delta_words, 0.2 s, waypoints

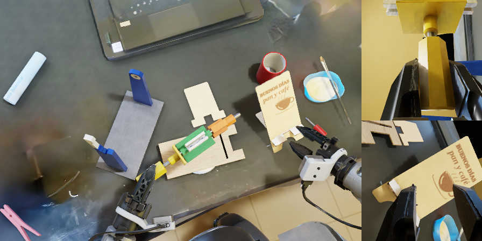R 254 866 235, -65 39 66, 20 -75 64, 37. L -57 819 154, 43 -13 89, -1 99 15, 26. Camera 979, 0 95 30, 100 0 0

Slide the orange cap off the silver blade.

R left 23 up 16 near 6 tipaway 9 ccw 7 tipright 2 open 1 L right 6 down 4 away 4 tipnear 5 cw 3 tipright 2 close 26
